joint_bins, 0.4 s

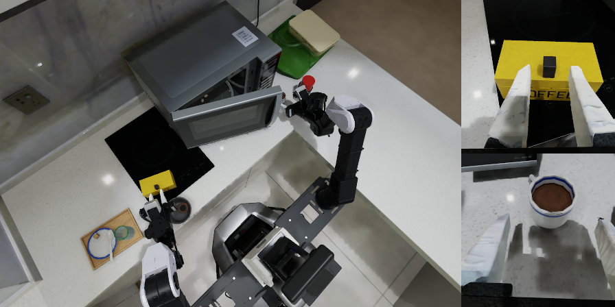R joints -29 128 -34 -65 14 -8, 420 -508 60, 87 -19 -46, -22 -98 -1, 76. L joints -19 132 -32 -85 -1 -3, 451 184 93, 91 -33 -26, -34 -94 0, 33. Camera 164 69 926, 26 -23 -94, -66 -75 0

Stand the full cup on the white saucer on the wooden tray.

135 131 117 139 116 132 193 128 128 128 128 128 128 85
